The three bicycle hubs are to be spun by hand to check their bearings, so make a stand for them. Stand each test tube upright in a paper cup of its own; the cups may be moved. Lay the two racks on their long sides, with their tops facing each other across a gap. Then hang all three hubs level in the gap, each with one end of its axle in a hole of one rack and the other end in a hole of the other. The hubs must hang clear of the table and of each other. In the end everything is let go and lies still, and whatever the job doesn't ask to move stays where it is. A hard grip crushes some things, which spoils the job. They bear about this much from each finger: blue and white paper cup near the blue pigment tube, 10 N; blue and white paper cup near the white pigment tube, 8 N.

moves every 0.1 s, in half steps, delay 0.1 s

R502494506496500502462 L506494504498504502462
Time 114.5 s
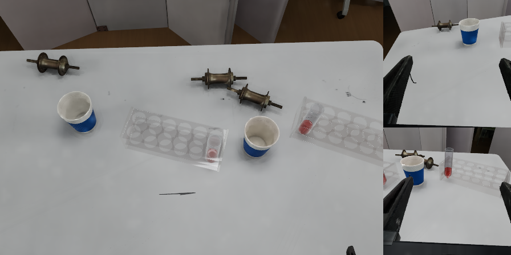C564 R572641265494499600600501506094 L410643257504500600599512496094

R501490512492500502462 L512488511494510502462
R498480534482502503476 L529474527486520503476
R500472554476504505494 L544462542480530505494
R502474584466508504500 L555456567474534507500
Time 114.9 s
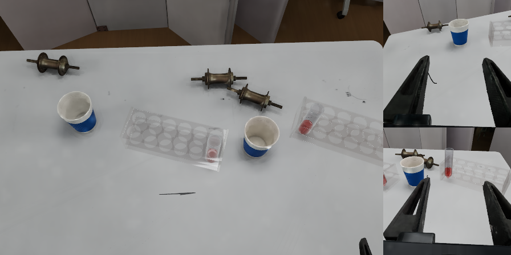C564 R572638269495505600600503505057 L415639260515506599598514485058

R497478604462508504500 L572458581472544509500
R486494624460506504500 L582470596472540509500
R474510633460502502500 L592480600472542509500
R478536635462506500500 L600496601473540511500
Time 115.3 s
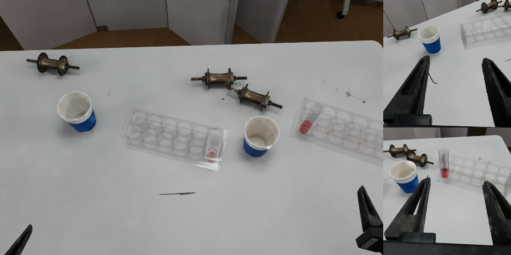C564 R572633289501527596600507497056 L429631275540523589589514456057

R474548631466508498500 L595504602478534509500
R470568623468508497500 L606516595480534509500
R467578617470506495500 L608524591480532509500
R470582597474504495500 L612534583482532507500
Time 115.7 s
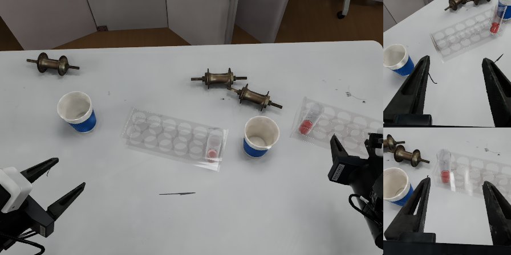C564 R568641314507546589599505490056 L448631294558537572574512434057

R472574581478504497500 L615540577482530507500
R482554551484502497500 L617552565484530509500
R486536533492500500500 L619554559484530507500
R493518514 L620564547484528507500
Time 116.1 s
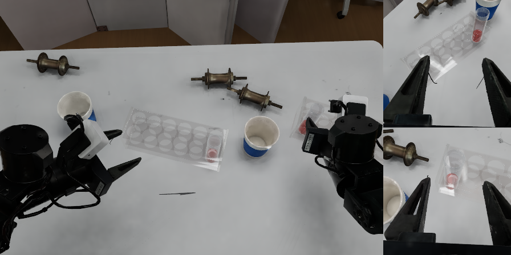C564 R564653327510557582599501487056 L471638308569547554558507419057

R496508506 L618570539486528507500
R496504500 L603566525486526507500
R496502500 L587560520488520507500
L559540513492512504500
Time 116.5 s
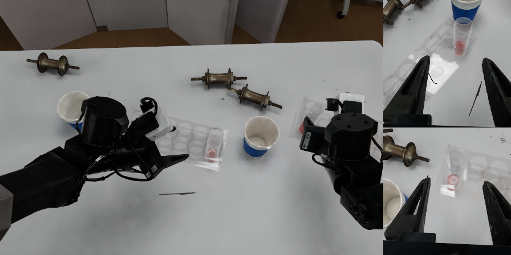C564 R563654328510557582599501487056 L492650314575555536543501410057

L540524506496508502500
L516512503
L506504502
hold
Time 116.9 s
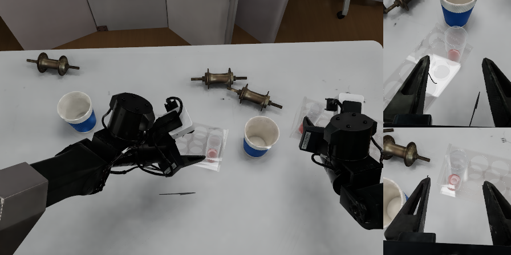C564 R563654328510557582599501487056 L498654315576557531538500408057

hold
R503516518 L516516507
R507530530498500498500 L529530513
R509538532 L534536512
R507526522 L522526509
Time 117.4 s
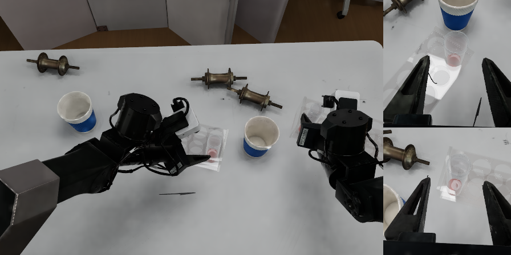C564 R563658332510557581599501487056 L502658316576557531537500407057

R507516520 L520516509
R505512518 L518512511
R505514518 L518512509
R505512516 L514514507
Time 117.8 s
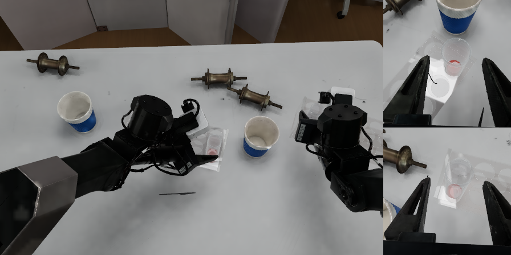C564 R564661336511557581599501486056 L506661318576557530537500407057

R505510514 L514510507
R505508512 L514508507
R505508512 L512510507
R505508512 L510510506
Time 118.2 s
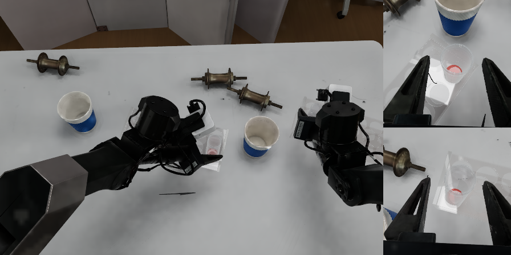C564 R564663338511558581599501486056 L508663319576557530537500407057

R504506508 L506506504
R504502504 L504500502
hold
hold
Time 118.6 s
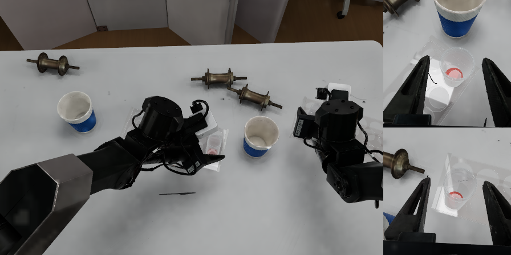C564 R564664340511558581599501486056 L509664319576557530537500407057

hold
hold
hold
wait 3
R500500500500502500460 L500500500500500500460
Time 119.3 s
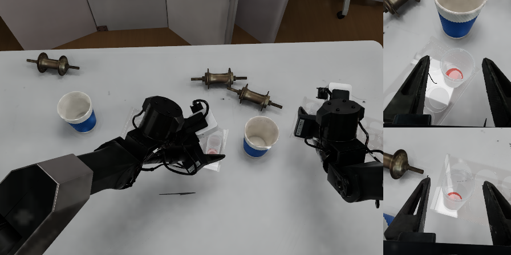C564 R565664340511558581599500486056 L509664319576557531538499407057

R500500500500502500460 L500500500500500500460
R498500500500500500460 L500500500500500500460
R498500498500500500472 L500502500500500500473
R500500498500500500472 L500500500500500500473
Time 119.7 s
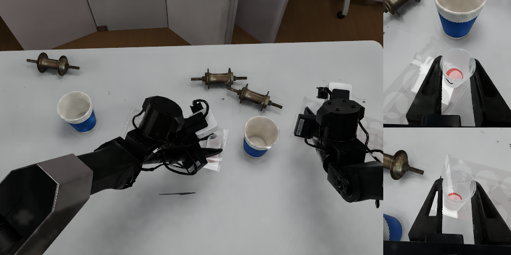C564 R565664340511558581599500486029 L509664319576557531538499407029

R500500498500500500472 L500500500500500500473
R500494500 L500492500
R500488500 L500486500
R500470500 L500462502
R500454500 L500442502
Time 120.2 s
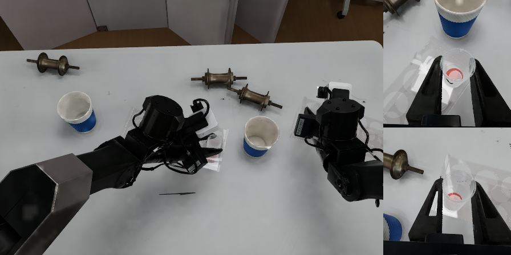C564 R565664340511559580599500486029 L509663319576558530538499407029

R500428502 L500416504
R500416504 L500404504
R490414504502496502490 L481410511502494498490
R480418501502492502490 L465420518502486498490
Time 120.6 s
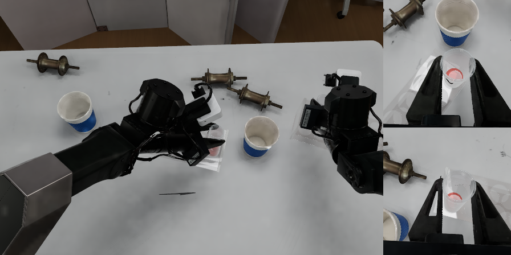C564 R565652340511559580599500487029 L509649319575558530538499407029

R452432496498478500490 L426446533498472502490
R428446491494466500490 L402462540496462502490
R401464483490454500490 L376478548496452504490
R385474479490448500490 L364490550496448506490
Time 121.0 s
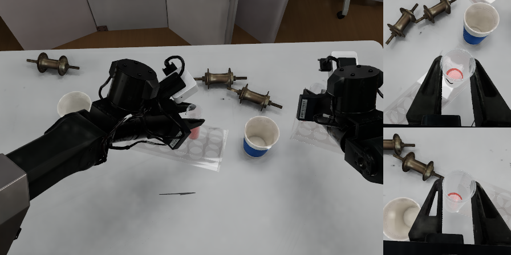C564 R555642338497563578600500504029 L495639326567559544556498417029

R393484479490454500490 L358496552494448504490
R409488482492462500490 L358494550494448504490
R436496489494474500490 L356494552494446506490
R458498492496484500490 L358494550496448504490
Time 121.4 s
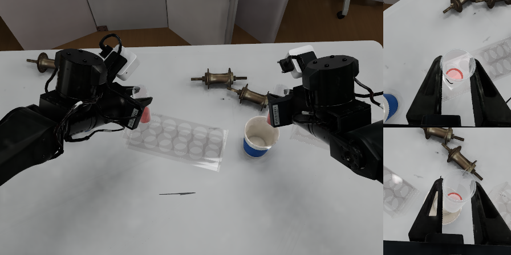C564 R536638334476567570595501532029 L469639336545564562582497443029

R482498495498492500490 L360494550496450504490
R492498498 L358492550494450504490
L376492546496460504490
L392496541498468502490
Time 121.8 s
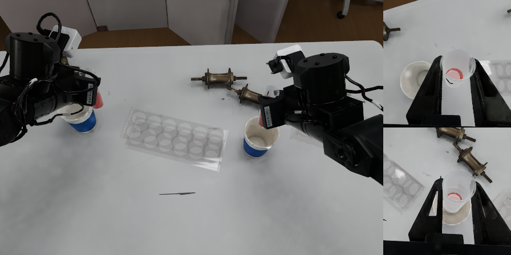C564 R532638334472568568593501537029 L442638345520567571597498474029

L427500527498480502490
L449500518498488502490
L476498509
L492498504
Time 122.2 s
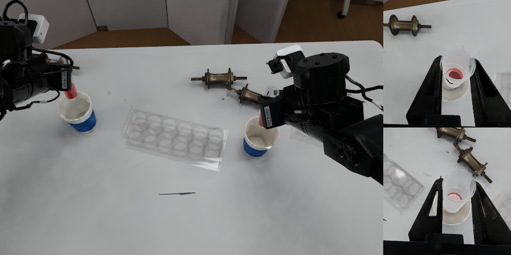C564 R532637334472568568593501537029 L429637350511568572599499486029

L496500502
hold
hold
L496500500
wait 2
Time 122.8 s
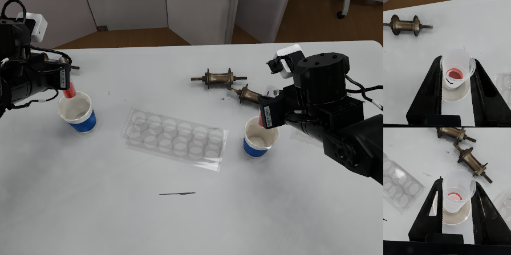C564 R532637334472568568593501537029 L429637350510569572599499487029

hold
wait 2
R500522498 L500522496
R502546494 L500546492500502500490
R505564488 L499564486
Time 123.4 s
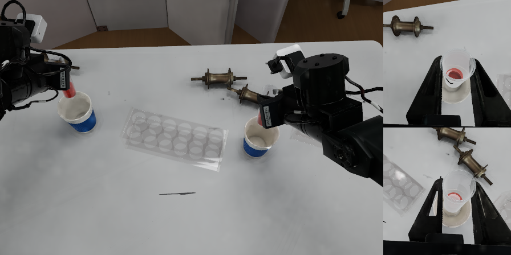C564 R532639334472567569593501537029 L429639351510568573599499487029

R505568488 L499564486
R502564494 L498562494
R502560498 L500558500
R502554500 L502554502
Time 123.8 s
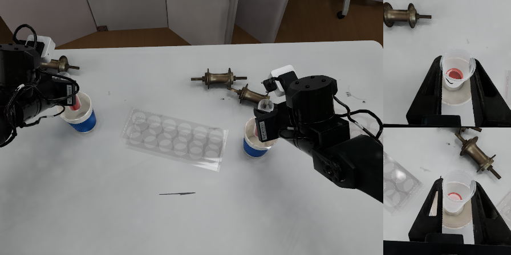C564 R532650333471568568593501538029 L428650349510568573599500487029

R502544502 L502546500
R502534502 L502534500
R502528502 L502528500
R502524500 L502522500
